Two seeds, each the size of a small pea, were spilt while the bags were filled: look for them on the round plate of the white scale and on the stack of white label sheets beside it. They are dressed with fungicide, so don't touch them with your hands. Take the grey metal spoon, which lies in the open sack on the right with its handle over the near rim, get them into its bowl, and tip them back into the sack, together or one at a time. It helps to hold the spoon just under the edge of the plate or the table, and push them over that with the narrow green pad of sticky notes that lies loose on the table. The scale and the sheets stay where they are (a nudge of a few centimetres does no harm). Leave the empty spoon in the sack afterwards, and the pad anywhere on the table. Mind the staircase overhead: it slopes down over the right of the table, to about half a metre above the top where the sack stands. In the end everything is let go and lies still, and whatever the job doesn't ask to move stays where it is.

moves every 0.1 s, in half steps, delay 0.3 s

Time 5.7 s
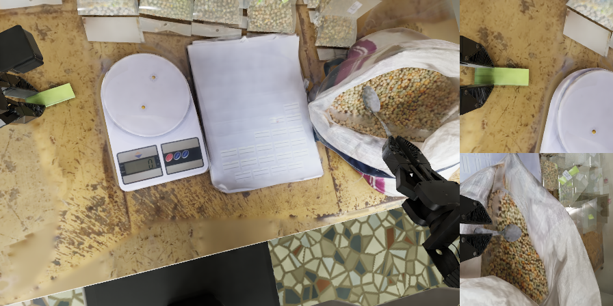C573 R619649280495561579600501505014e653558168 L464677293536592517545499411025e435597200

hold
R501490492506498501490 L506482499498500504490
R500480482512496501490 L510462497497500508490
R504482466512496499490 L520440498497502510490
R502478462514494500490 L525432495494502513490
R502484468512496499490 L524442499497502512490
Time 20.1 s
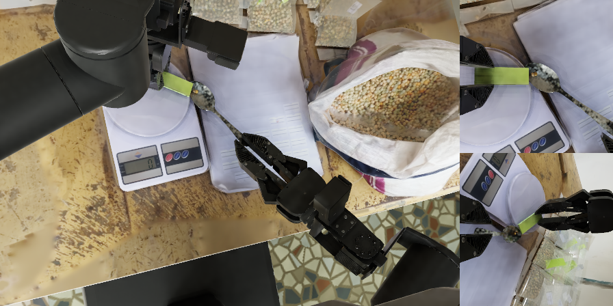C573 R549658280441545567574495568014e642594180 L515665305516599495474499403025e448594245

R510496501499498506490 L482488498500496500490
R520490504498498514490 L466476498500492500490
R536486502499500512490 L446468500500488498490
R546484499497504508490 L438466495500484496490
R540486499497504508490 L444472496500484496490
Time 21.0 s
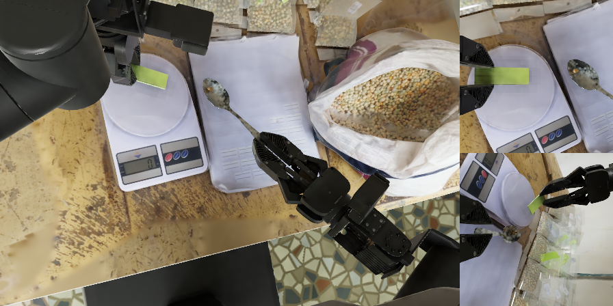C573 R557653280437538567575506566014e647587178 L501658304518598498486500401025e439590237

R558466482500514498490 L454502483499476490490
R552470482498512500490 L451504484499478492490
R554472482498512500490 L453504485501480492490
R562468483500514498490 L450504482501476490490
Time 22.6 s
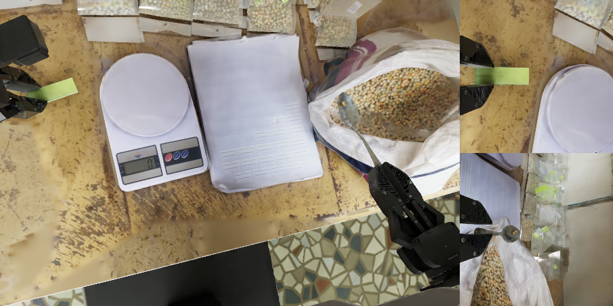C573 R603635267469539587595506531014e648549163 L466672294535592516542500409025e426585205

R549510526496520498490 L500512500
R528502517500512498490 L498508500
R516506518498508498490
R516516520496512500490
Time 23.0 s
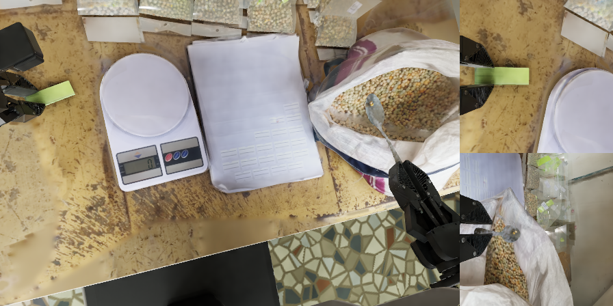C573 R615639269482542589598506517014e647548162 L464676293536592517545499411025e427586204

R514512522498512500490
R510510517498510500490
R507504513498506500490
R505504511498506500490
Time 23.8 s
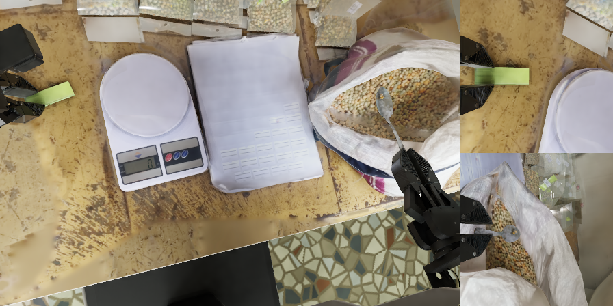C573 R620643274493546588600506505014e646554162 L464676293536592517545499411025e427587204

R503504508
R504500504
hold
hold
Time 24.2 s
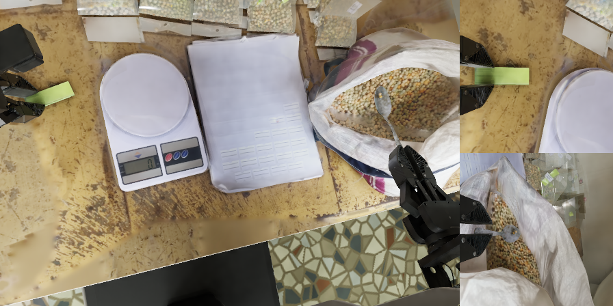C573 R620645276496548588600506501014e646557162 L464676293536592517545499411025e427587204

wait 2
R502500500500480462490 L500500500500500500514
R502500500501458424490 L500500500500500500506
R500498502502450414490 L500500500500500500513
R500498502501450416490 L500500500500500500509
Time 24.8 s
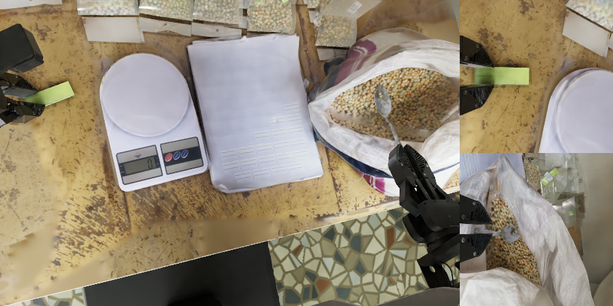C573 R620645276497548587600500503014e647557163 L464676294536592517545499411025e427587204

R498498500501452416490 L500480500500500500508
R498496500502452414490 L500462500
R492500499500458430490 L500448500
R490502499498468449490 L502450500
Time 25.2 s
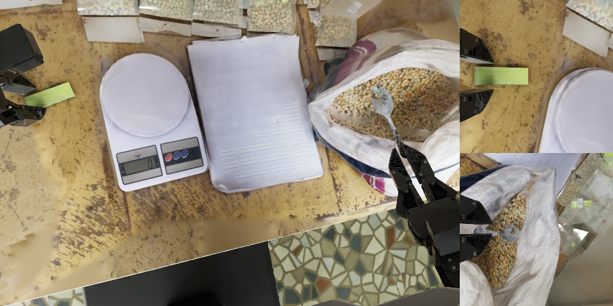C573 R620645276497549587579448532014e653554168 L464676294536592517545499411037e427587204

R492502497498476462490 L502458500
R492500497499480470490 L502466500
R494502497500486480490 L500476500
R494502499500486478490 L500478502
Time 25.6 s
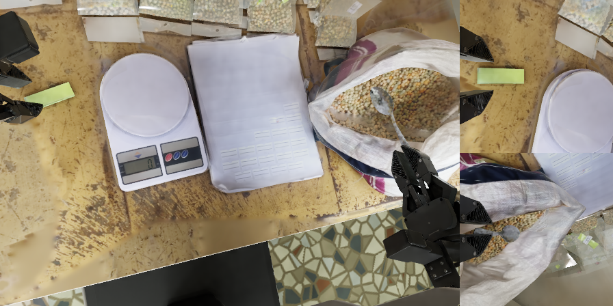C573 R620644276498550587525416549014e662554178 L464668293535592517545499411040e425583204

R498502500499484472490 L500480500
R496504498499484474490 L500480502
R496504498499486476490 L500482500
R496504498498486478490 L500482500
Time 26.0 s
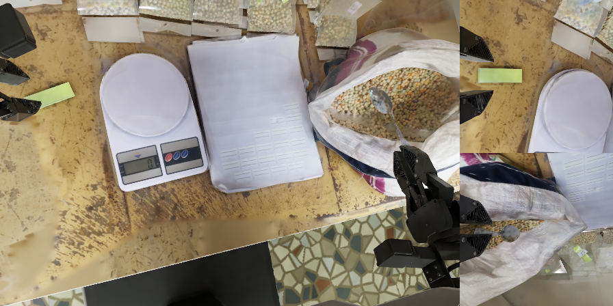C573 R620644276498550587505413550014e665555182 L464664293535592517545499411040e424581203

R496504498500486478490e505508513 L500482500
R498504498500488478490e503508508 L502484500
R500504496499494490490 L502488500
L502492500
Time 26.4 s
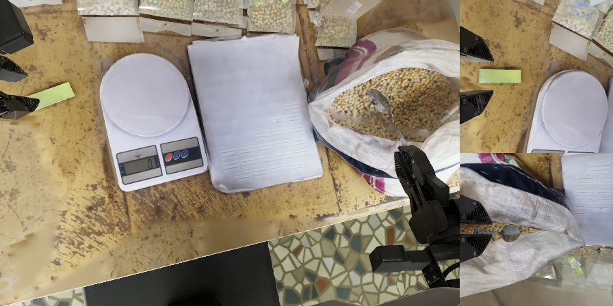C573 R619644276498550587482415549014e668557187 L464661293535592517545499411040e423580203

L500494500
L500496500
L500496500
L500496500
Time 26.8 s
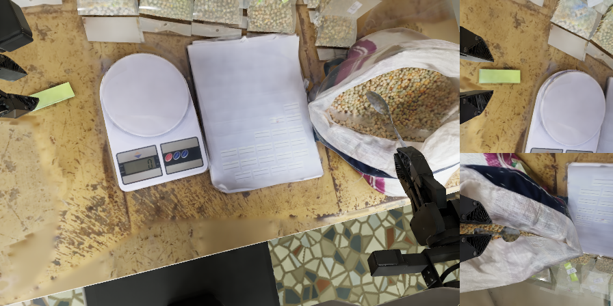C573 R619645276499550586474416548014e668558188 L464660293535592517545500411040e423579203

L500496500
hold
hold
hold
hold
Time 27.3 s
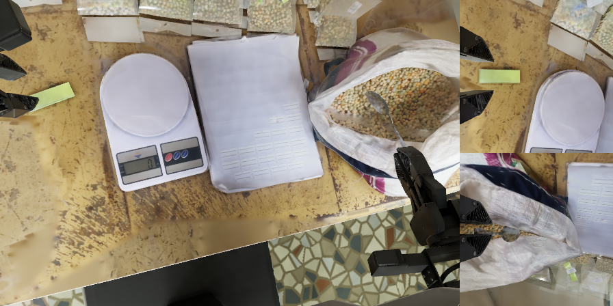C573 R619645276498550586474416548014e668558188 L464659294536592517545499411040e423579203

R500500500500520536490
R500500500498542574490
R503490506500552589490
R509486509502554589490
R515490510501552583490
R516496504499552582490
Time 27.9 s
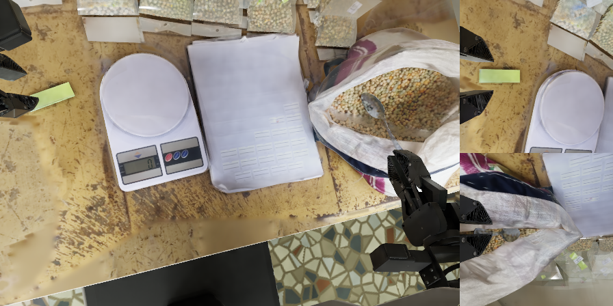C573 R618646275496552585514416552014e666555183 L464659293536592517545499411040e423579203

R512496503501552583490
R508498503501550583490
R506500503499548584490
R504502500499548584490
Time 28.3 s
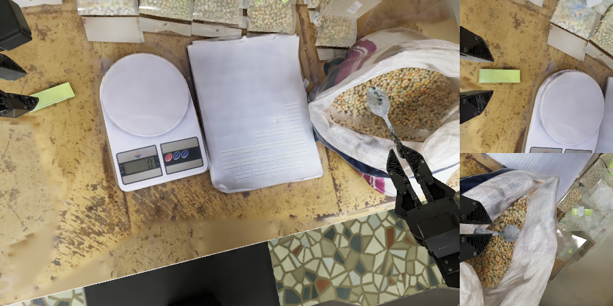C573 R619644276496550587579448533014e657553171 L464659293536592517545499411040e423579203

R501504506495534546490
R497508512489516511490
R490502519487510505490e513512513
R492500517490508503490
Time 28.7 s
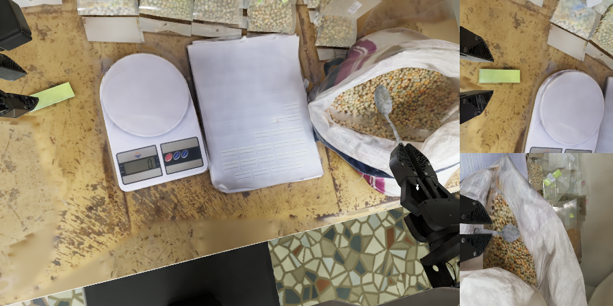C573 R621645276498550587600503501014e649556165 L464659293536592517545499411040e423579203

R492498517490506501490
R495500511494504501490
R495502511
R497510506498502500490
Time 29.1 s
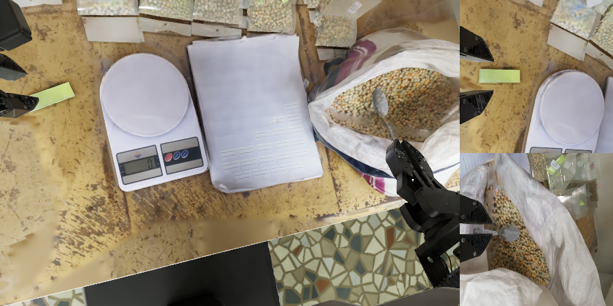C573 R620647278503557582600506493014e650559166 L464659293536592517545499411040e423579203

R498512502
R494506501
R496502500
hold
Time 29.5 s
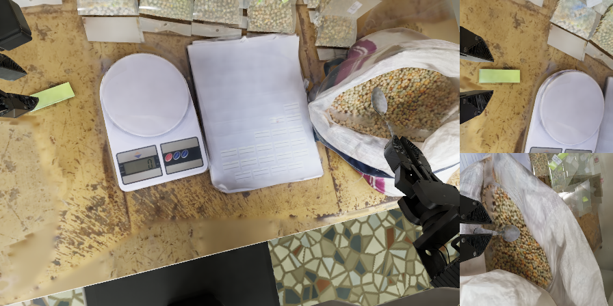C573 R620647280505560580599505490014e651561167 L464659293536592517545499411040e423579203

hold
R498502500500500502516
R498502500500500502516
R498502500500500500513
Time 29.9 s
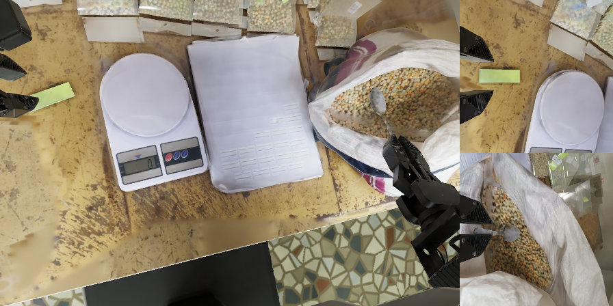C573 R620648280505560580599505490014e651562167 L464659293536592517545499411040e423579203

R500500500500500500505
hold
hold
hold
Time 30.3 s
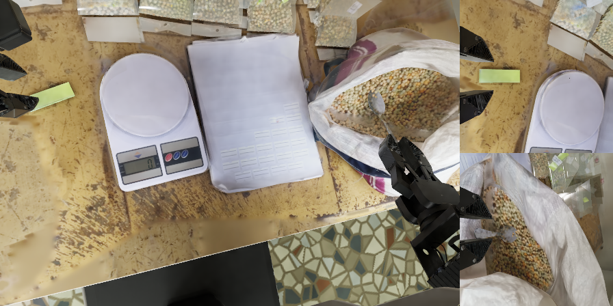C573 R619648280505560580599506490028e651562167 L464659293536592517545499411040e423579203

hold
R499490488
R496480477
R495478469504500500505
R494484467508500499505
R494494465506502499500
R495498469
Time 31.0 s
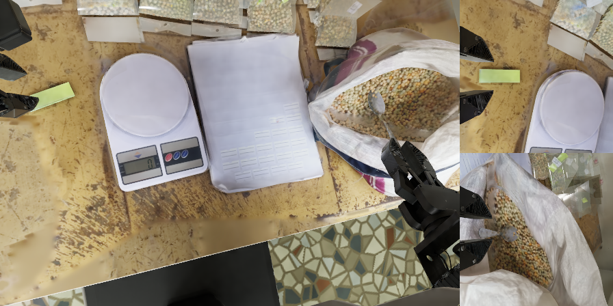C573 R619645278505559581599506490029e650558166 L464659293536592517545499411040e423579203

R496500481502500500500
R498498486
R498498486504500500500
R496496483
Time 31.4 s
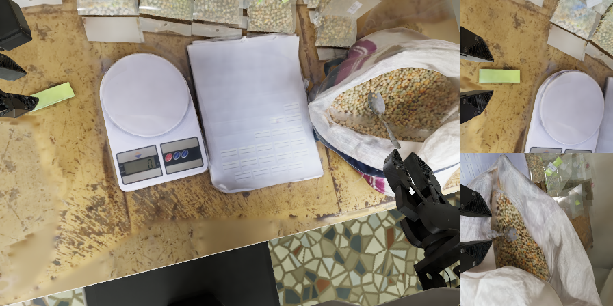C573 R618643273506555583599505490033e647554163 L464659293536592517545499411040e423579203

R496500481502502500500
R496498483504500500500
R497500488
R499502492
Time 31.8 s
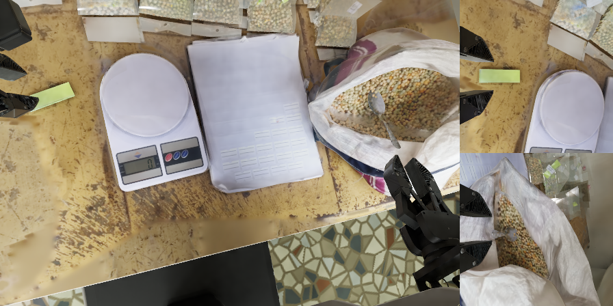C573 R618642270506553585599506490033e645552161 L464659293536592517545499411040e423579203

hold
hold
hold
hold
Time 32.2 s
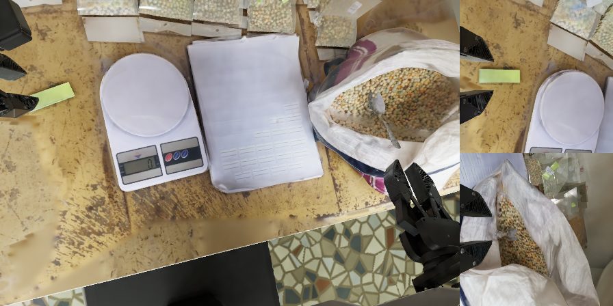C573 R618642268506551586599506490033e644551160 L464659293536592517545499411040e423579203

hold
hold
hold
hold
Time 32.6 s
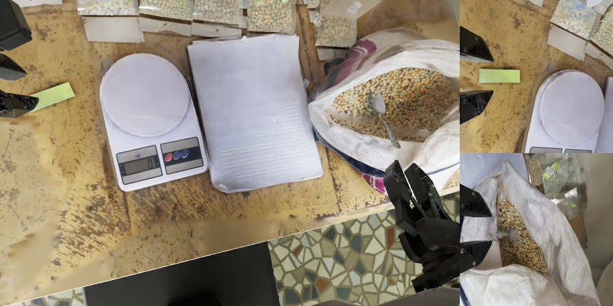C573 R618642268505551586599506490033e644551160 L464659293536592517545499411040e423579203

hold
hold
hold
hold
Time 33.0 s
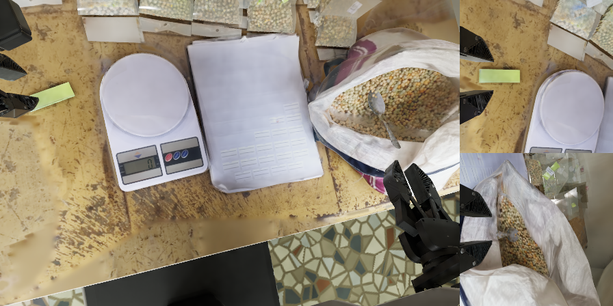C573 R618642268505551586599506490033e644551160 L464659293536592517545499411040e423579203

hold
hold
hold
hold
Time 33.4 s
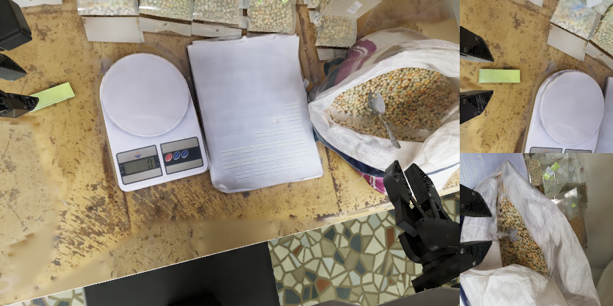C573 R618642268505551586599506490033e644551160 L464659293536592517545499411040e423579203

done
